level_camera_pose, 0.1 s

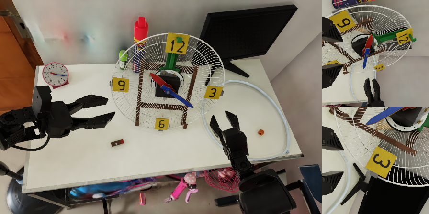R 339 732 366, -5 42 90, 88 -40 24, 43. L -74 614 311, 80 36 47, 51 0 -86, 45. Camera 893, 13 87 47, 99 -14 0
R585683341495542590588460524043 L481653328580536547551500414045

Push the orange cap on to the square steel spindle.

R592684342500545589592464518044 L481654328580536547551500414045
